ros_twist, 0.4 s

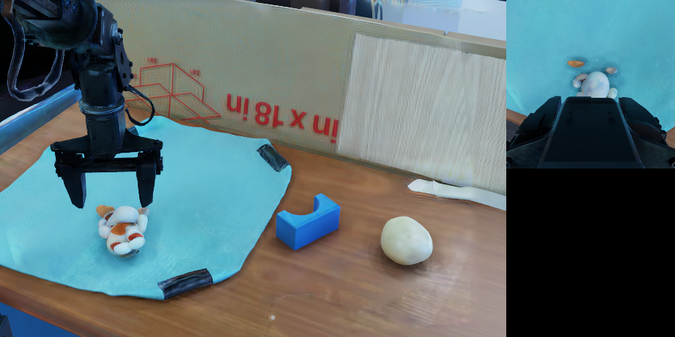R 247 118 59, -2 1 -100, 52 -86 -2, 56. Camera -129 -227 426, 73 38 -57, 46 -89 0

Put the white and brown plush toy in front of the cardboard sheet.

twist: {linear: {x: 0.000, y: -0.021, z: -0.062}, angular: {x: 0.00, y: 0.00, z: 0.00}}
gripper: {position: 0.056}
